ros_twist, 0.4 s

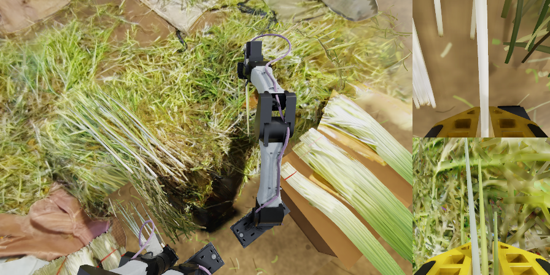R 521 -492 203, 48 -37 -80, -59 -80 1, 13. L 75 204 60, -6 -16 -98, 16 -98 15, 6. Camera 112 10 998, 29 -20 -94, -57 -82 0

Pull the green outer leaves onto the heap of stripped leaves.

right_twist: {linear: {x: -0.003, y: -0.006, z: -0.048}, angular: {x: -0.01, y: -0.01, z: 0.01}}
right_gripper: {position: 0.009}
left_twist: {linear: {x: 0.004, y: 0.004, z: -0.068}, angular: {x: 0.02, y: -0.01, z: 0.01}}
left_gripper: {position: 0.002}
